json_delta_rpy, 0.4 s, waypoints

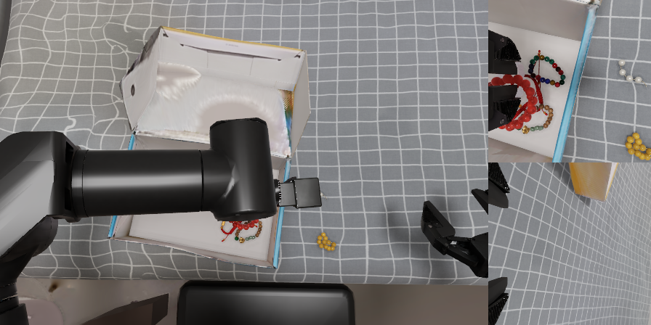R 372 -345 188, 79 19 -59, 25 -97 2, 82. L 366 44 107, 6 4 -100, -99 -8 -7, 13. Camera 292 9 856, 20 5 -98, 1 -100 -5

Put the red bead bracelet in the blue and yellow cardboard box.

{"left": {"position": {"x": -16.5, "y": 80.7, "z": 0.2}, "rotation": {"roll": 1.4, "pitch": 2.5, "yaw": -26.1}, "grip": 0.00}}
